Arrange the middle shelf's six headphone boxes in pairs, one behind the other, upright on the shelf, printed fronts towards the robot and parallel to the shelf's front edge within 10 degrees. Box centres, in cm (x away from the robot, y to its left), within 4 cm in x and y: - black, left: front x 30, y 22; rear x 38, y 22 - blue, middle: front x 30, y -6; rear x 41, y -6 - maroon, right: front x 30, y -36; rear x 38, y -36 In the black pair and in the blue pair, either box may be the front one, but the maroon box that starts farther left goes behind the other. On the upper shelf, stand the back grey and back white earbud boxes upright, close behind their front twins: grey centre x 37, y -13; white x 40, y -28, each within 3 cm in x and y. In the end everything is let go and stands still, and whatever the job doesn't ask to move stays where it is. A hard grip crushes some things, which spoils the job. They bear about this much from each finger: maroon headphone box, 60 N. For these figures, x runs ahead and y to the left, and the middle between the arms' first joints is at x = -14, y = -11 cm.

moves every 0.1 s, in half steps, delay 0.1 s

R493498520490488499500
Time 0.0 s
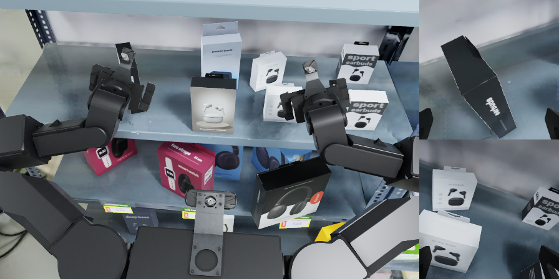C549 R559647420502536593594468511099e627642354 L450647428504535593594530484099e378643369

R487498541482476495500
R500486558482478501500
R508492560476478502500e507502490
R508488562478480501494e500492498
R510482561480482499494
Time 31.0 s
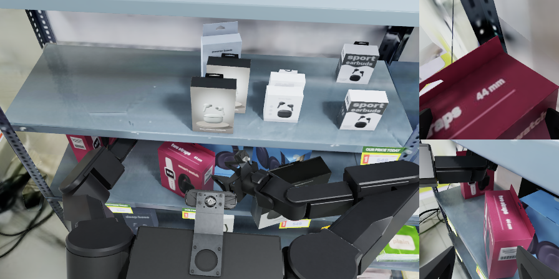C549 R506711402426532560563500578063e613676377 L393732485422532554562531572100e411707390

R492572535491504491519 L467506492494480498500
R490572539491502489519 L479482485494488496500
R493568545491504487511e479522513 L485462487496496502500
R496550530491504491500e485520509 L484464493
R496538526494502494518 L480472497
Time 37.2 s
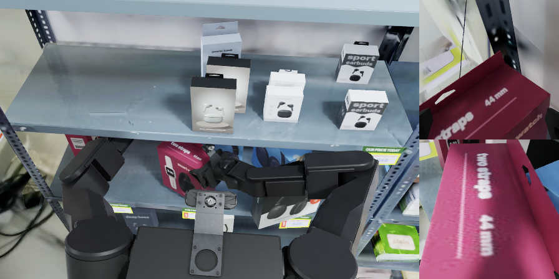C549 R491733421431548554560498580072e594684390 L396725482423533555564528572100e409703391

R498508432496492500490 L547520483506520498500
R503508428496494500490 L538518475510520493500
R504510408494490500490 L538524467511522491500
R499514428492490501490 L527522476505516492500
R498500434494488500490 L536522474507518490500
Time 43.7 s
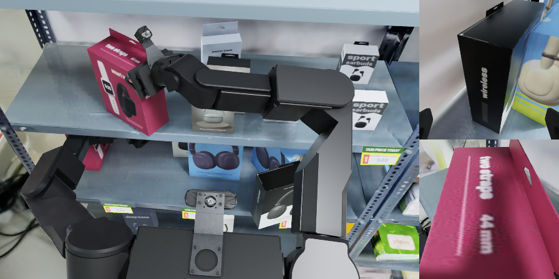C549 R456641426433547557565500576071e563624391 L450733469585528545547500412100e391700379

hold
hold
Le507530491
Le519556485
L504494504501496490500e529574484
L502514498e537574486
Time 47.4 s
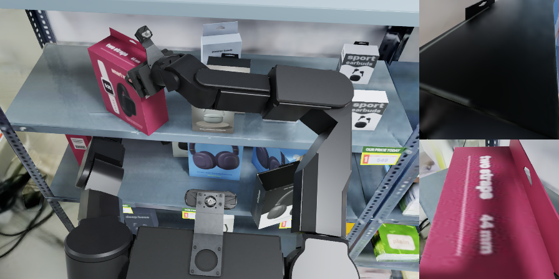C549 R456642426433547557565500576071e563624391 L474741479590526536537498407100e417705394

L502488506502500502460
L502486504502500500460
L502486504504500500460
L500486504504500500460
L500484504504502500460
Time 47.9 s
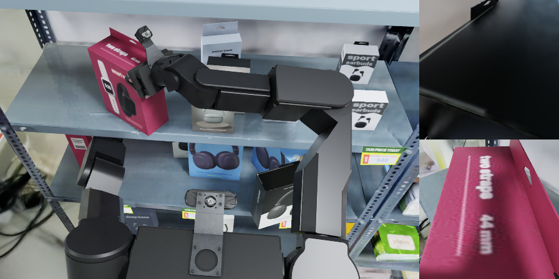C549 R456642426433547557565500576071e563624391 L474741479589527536538498408079e418705395

L500486504e496490504
L498490504
L496484504
L496476504
L498476502
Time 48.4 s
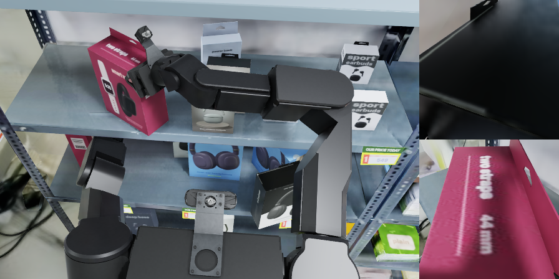C549 R456642426433547557565500576071e563624391 L475740479589529535537499407079e418704395

L498482502
L496488500
L494492500
L494492500
L496492500
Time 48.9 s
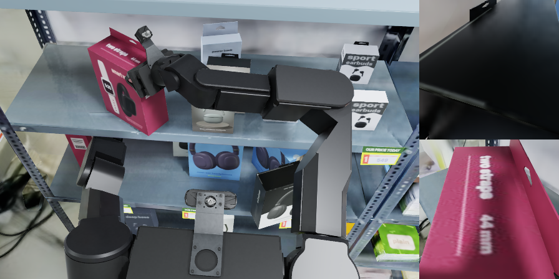C549 R456642426433547557565500576071e563624391 L475739480589528536537499407078e418705395

L494494500
L494494500
L494498500
L494498502
L496500502
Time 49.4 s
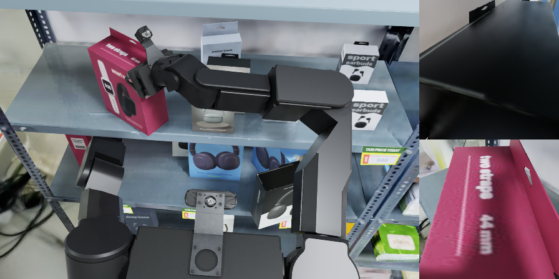C549 R456642426433547557565500576071e563624391 L475738479589527536537499407077e417705394

hold
hold
hold
R500504500 L484496507500492500490
R500508500 L471490514500486500490
R500510502500500500516 L443490512502480498490
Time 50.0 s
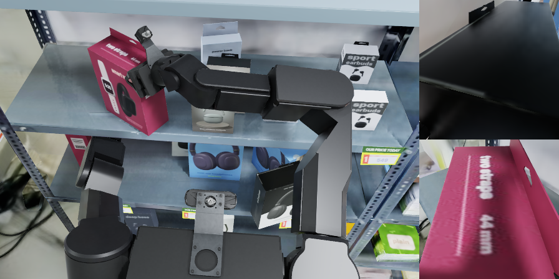C549 R456642426433547558565500576071e563624391 L473736481587528539541500409077e416706393

R500508500500500498516 L426490507502478498490
R500506500500500498515 L448492501504484498490
R500502498500500500513 L451492489504486498490
R500500498500500500511 L450498475502486498490
R498502496500498500506 L444492474504488500490
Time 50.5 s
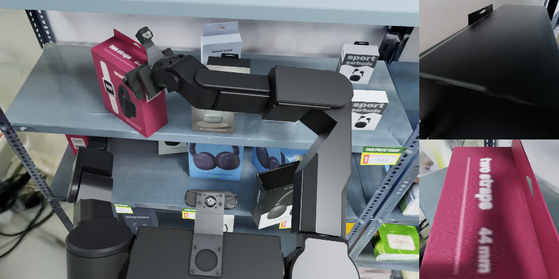C549 R456643426434548558566500575094e563625391 L457736480580527553555499417076e408715382

R507498488 L436498468502488502490
R519494477 L438498464502486502490
R524490472 L439494462504486500490
R530482474 L441494456504490500490
R532478474 L443492456504490500490
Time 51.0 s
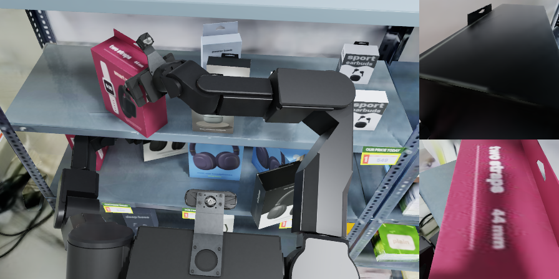C549 R459644422434549557565500576094e566625391 L442736472574528561564498423076e399723369

R530478472 L443492460502490500490
R528474468 L445492451504494500490
R530472468 L452494443
R528474472 L458492447502498500490
R519478483 L462490442502502502490
